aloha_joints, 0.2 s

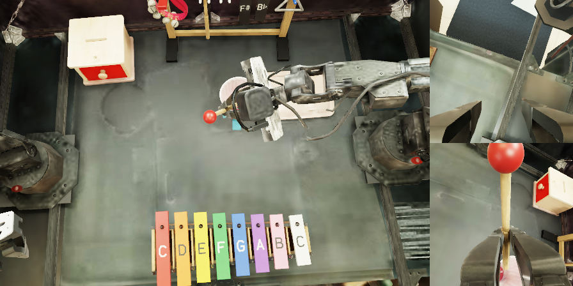R joints -6 -15 27 4 23 -35, 39 -22 263, 5 81 -58, 88 24 41, 8. L joints -71 -43 38 0 69 -1, -217 390 233, -40 -14 -91, -34 94 0, 45. Camera -201 6 854, 28 0 -96, -6 -100 -1
[-1.236, -0.749, 0.663, -0.003, 1.202, -0.013, 0.75, -0.102, -0.259, 0.463, 0.071, 0.400, -0.607, 0.13]

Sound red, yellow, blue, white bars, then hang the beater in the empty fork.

[-1.236, -0.749, 0.663, -0.003, 1.202, -0.013, 0.76, -0.181, -0.225, 0.492, 0.176, 0.286, -0.585, 0.00]
